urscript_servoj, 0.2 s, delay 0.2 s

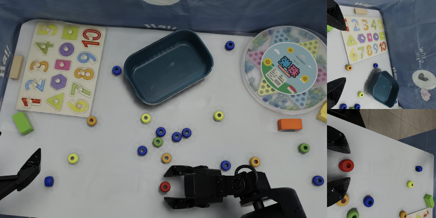R joints 18 -23 26 -126 34 23 73, 195 8 41, -8 69 -72, 99 11 0, 50. L joints 57 8 49 -161 27 48 -33, 267 333 222, 78 -22 -59, -28 -96 -2, 92. Camera 193 16 878, 25 2 -97, 10 -100 0
servoj([0.3198, -0.4057, 0.4549, -2.1952, 0.5950, 0.3955, 1.2816]) # right
rq_move(116) # right
servoj([0.9995, 0.1343, 0.8487, -2.8169, 0.4706, 0.8426, -0.5706]) # left
rq_move(0) # left

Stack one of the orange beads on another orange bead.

servoj([0.3742, -0.4381, 0.3383, -2.3251, 0.5519, 0.4603, 1.3334]) # right
rq_move(115) # right
